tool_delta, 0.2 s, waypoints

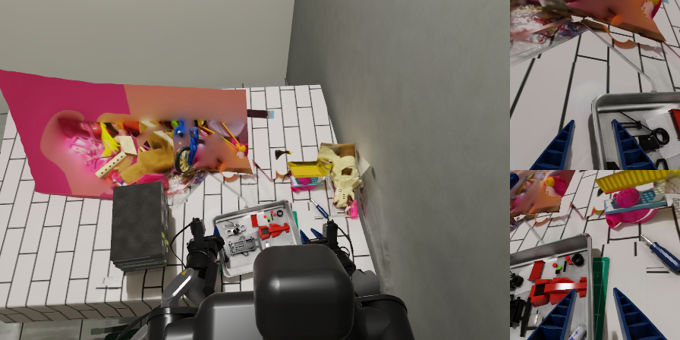R 177 1191 328, -37 56 74, 92 32 22, 39. L -166 1208 342, 2 58 81, 97 -21 13, 38. Camera 1285, 0 90 43, 100 0 0

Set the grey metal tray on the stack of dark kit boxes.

R493499501501500500499 L501502500501495498501
